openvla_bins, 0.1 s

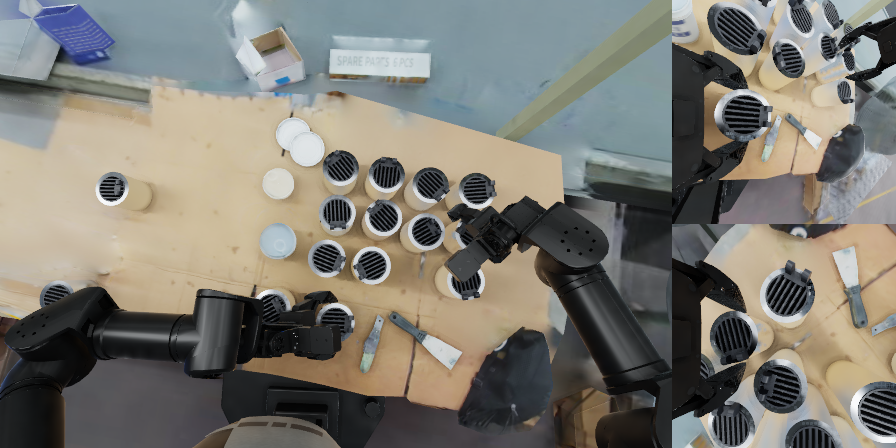R 305 28 912, -1 11 99, -67 -74 8, 92. L 5 219 886, 58 5 81, 6 99 -11, 83. Camera 980, 0 -11 -99

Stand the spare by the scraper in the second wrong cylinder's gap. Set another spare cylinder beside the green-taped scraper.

126 128 128 128 128 127 255 128 128 128 128 128 127 255
